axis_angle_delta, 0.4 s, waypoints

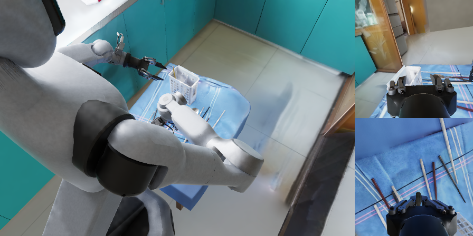R 406 -15 84, 27 15 -95, 21 95 22, 13. L 550 148 214, 40 -85 -35, -92 -37 -15, 62. Camera -116 -389 1136, 45 31 -84, 57 -82 0

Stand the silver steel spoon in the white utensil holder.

right position: 4.7 -2.6 8.6; rotation: 0.78 0.26 -0.57 26.2; gripper: 0.0
left position: -6.7 -2.1 -2.0; rotation: 0.62 -0.40 -0.68 26.1; gripper: 6.3
